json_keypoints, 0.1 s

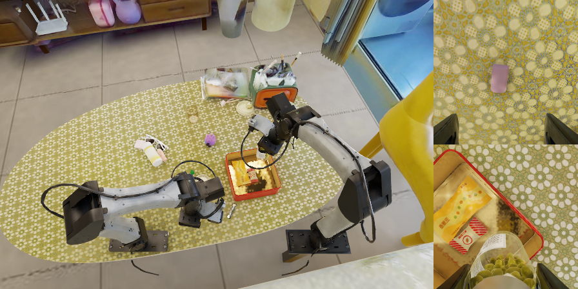R 301 -129 159, 18 27 -94, 84 -55 0, 47. L 77 118 77, 0 1 -100, -99 15 1, 63. Camera -154 30 977, 49 1 -87, 0 -100 -1
{"right": {"points": [279.3, -162.5, 272.6, 272.8, -111.3, 159.2, 328.8, -147.7, 159.2]}, "left": {"points": [77.5, 116.5, 196.7, 35.9, 124.0, 77.0, 118.0, 111.2, 76.5]}}

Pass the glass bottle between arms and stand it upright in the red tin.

{"right": {"points": [280.2, -162.7, 255.0, 279.4, -114.4, 141.7, 326.1, -144.9, 142.1]}, "left": {"points": [77.5, 116.4, 178.3, 40.2, 123.3, 58.4, 114.5, 109.9, 58.3]}}
